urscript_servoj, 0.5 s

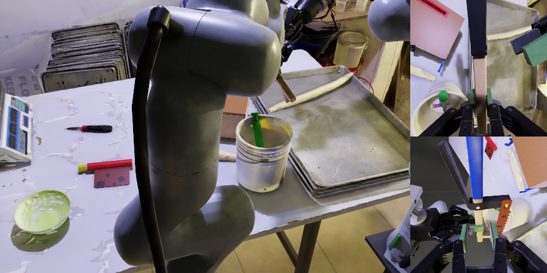R joints 14 29 -25 -83 58 67 -44, 568 -135 362, -41 77 -48, 32 -37 -87, 40. L joints 1 -3 -38 -128 -15 151 -30, 491 -89 316, 31 -35 -88, 1 -93 37, 20. Camera -482 407 966, 74 -22 -64, -29 -96 -1
servoj([0.2392, 0.5053, -0.4303, -1.4400, 1.0157, 1.1766, -0.7761]) # right
rq_move(139) # right
servoj([0.0119, -0.0593, -0.6700, -2.2283, -0.2585, 2.6432, -0.5252]) # left
rq_move(198) # left

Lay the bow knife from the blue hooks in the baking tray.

servoj([0.2385, 0.5125, -0.4310, -1.4338, 1.0162, 1.1745, -0.7753]) # right
servoj([0.0125, -0.0523, -0.6695, -2.2105, -0.2733, 2.6410, -0.5215]) # left
rq_move(255) # left
